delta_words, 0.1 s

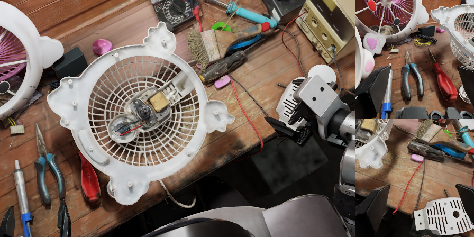R 192 647 198, -55 66 51, 64 -7 77, 81. L -239 651 9, -10 30 95, 99 -3 11, 81. Camera 778, 0 97 25, 100 0 0

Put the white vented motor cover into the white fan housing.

R left 5 down 13 away 10 tipaway 2 ccw 8 tipright 8
